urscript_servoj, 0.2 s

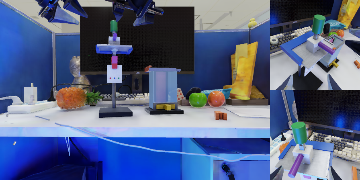R joints 40 99 83 7 15 4, 461 11 306, 89 41 -19, 40 -91 -5, 56. L joints -10 83 72 -7 29 0, 432 149 306, 73 -62 -28, -60 -78 18, 41. Camera -38 -13 99, 100 0 -2, 0 -100 -1
servoj([0.6928, 1.7257, 1.4453, 0.1205, 0.2590, 0.0738]) # right
rq_move(93) # right
servoj([-0.1775, 1.4405, 1.2505, -0.1302, 0.5096, -0.0005]) # left
rq_move(135) # left

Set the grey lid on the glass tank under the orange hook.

servoj([0.7471, 1.8111, 1.5801, -0.0110, 0.3935, 0.1192]) # right
rq_move(96) # right
servoj([-0.0748, 1.3583, 1.1571, -0.1403, 0.6509, 0.1310]) # left
rq_move(134) # left
